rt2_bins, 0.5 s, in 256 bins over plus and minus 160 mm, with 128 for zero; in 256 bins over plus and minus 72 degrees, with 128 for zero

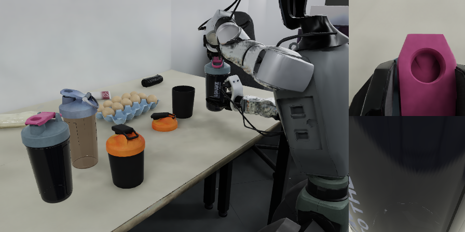R 366 -159 64, 99 -13 -8, -13 -99 0, 69. L 373 -173 209, 40 -67 -63, -85 -53 3, 34. Camera -230 706 411, 63 -68 -37, -73 -68 0

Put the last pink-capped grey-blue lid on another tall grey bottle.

0 128 127 128 128 128 128 169 128 128 128 128 128 128 255
